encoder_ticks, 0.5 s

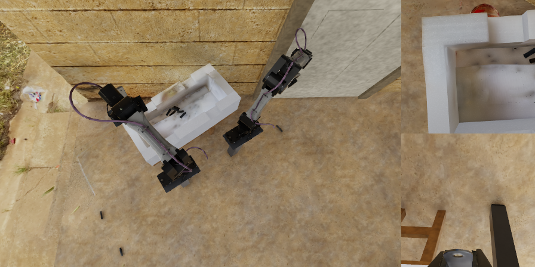R joints -75 109 79 -64 -4 10, 95 -528 529, 5 9 -99, -100 -7 -6, 11. L joints 12 75 91 -79 7 12, 276 251 759, 47 -1 -88, -2 -100 1, 90. Camera -211 201 1585, 27 -17 -95, -54 -84 0
1191,3291,2948,1319,2003,2164,11,2190,2898,3085,1147,2125,2182,90

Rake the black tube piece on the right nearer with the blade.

1307,3238,2980,1073,1932,2244,0,2190,2898,3085,1147,2125,2182,90
